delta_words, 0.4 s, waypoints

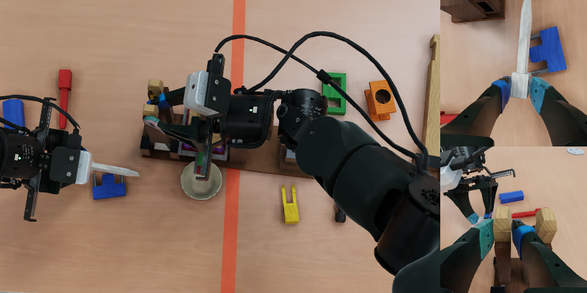R -85 759 274, -97 22 13, 13 -1 99, 14. L -201 869 236, 54 83 14, -16 26 -95, 16. Camera 914, 0 96 29, 100 0 0

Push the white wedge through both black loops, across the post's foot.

R right 0 tipaway 0 close 14 L left 8 down 4 away 23 tipnear 1 ccw 2 tipleft 1 close 3
